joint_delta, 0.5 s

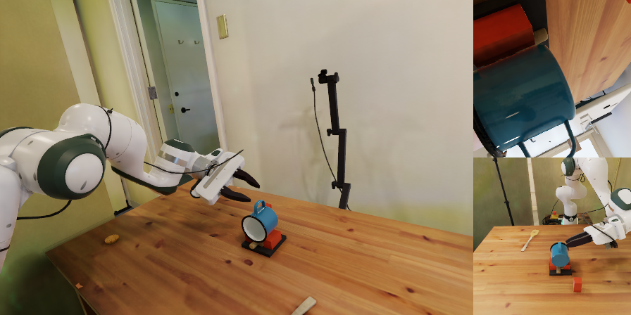R joints -6 29 21 -91 -79 87 13, 680 -113 163, 7 -94 -33, 91 -7 40, 51. Camera 90 -547 506, 75 60 -29, 59 -80 -13

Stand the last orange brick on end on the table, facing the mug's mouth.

R408466536534711671704499
